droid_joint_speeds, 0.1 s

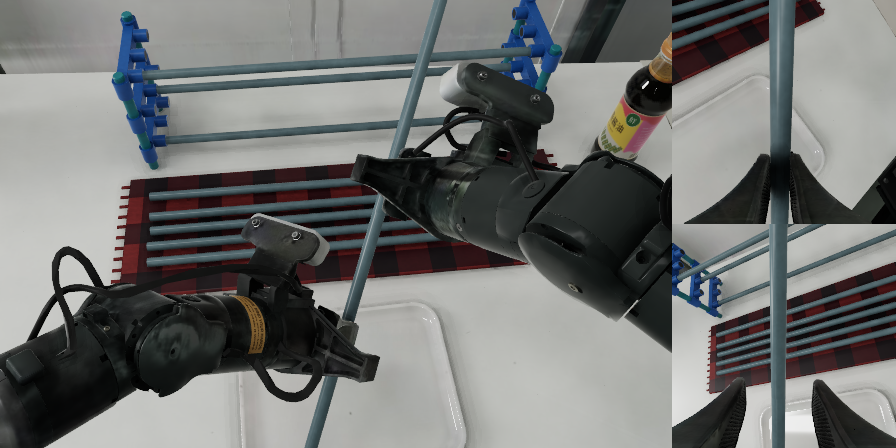R joints 43 79 -72 -14 45 61, 313 -69 299, 64 30 -71, -6 -90 -43, 41. L joints -47 79 -51 -27 27 -1, 225 -3 193, 30 -59 -75, -54 -75 38, 12. Camera 11 12 717, 54 -3 -84, -3 -100 1

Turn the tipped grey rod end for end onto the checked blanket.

[-0.05, 0.19, 0.03, -0.01, -0.22, 0.02, 0.58, -0.04, -0.01, 0.03, 0.02, -0.05, -0.02, 1.00]
